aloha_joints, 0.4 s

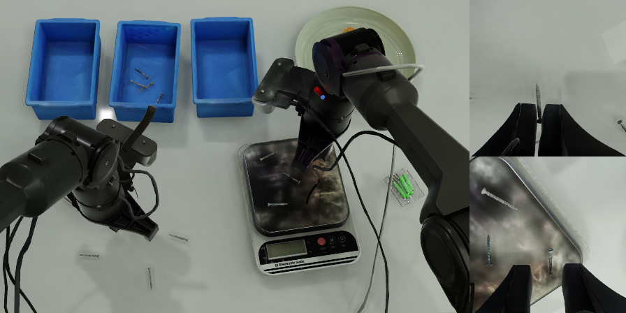R joints 16 115 -89 1 67 -40, 378 -160 76, 1 0 -100, 86 -50 1, 20. L joints -32 104 -64 -2 53 4, 282 125 43, 1 -1 -100, -55 -83 0, 3. Camera -1 -2 856, 42 -5 -91, -3 -100 4
[-0.562, 1.812, -1.109, -0.026, 0.932, 0.070, 0.03, 0.285, 2.007, -1.560, 0.009, 1.172, -0.691, 0.20]

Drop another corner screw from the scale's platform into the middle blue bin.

[-0.490, 1.904, -1.494, -0.032, 1.062, -0.108, 0.00, 0.283, 2.067, -1.549, 0.010, 1.120, -0.693, 0.20]
